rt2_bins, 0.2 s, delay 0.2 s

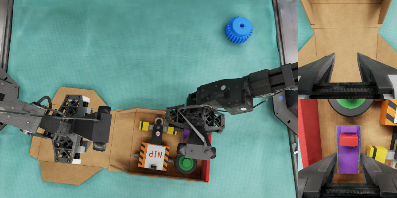R -84 -120 27, -25 3 -97, 12 99 0, 36. L -99 146 112, -4 -31 -95, -99 11 1, 36. Camera -160 13 786, 22 -2 -98, -1 -100 2

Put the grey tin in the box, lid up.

0 128 128 128 128 128 129 67 119 124 127 128 128 129 255
